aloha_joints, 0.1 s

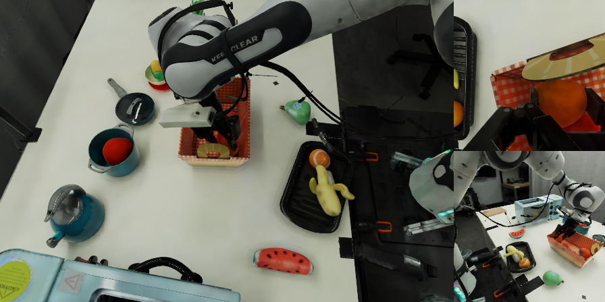R joints -10 40 -1 -90 15 102 89, 573 -50 74, -39 33 -86, 86 -20 -47, 53. Camera 551 312 748, 2 -46 -89, -100 -8 2
[-0.181, 0.696, -0.016, -1.568, 0.267, 1.781, 1.553, 0.60]

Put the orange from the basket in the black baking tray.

[-0.186, 0.565, -0.027, -1.573, 0.218, 1.650, 1.498, 0.15]
